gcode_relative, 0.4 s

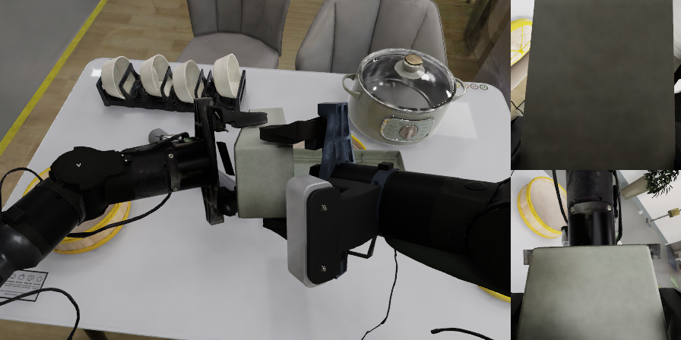R 234 -12 415, 44 76 -47, 63 11 77, 80. L 317 12 348, 43 -87 -23, 61 10 78, 78. Camera 13 -6 734, 59 4 -81, 7 -100 0

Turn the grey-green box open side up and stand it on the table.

T1 G91 G1 X-0.2 Y0.2 Z0.2 A0.0 B0.1 C0.1 S39.2
T2 G91 G1 X0.0 Y0.0 Z0.0 A-0.1 B0.1 C0.0 S89.8
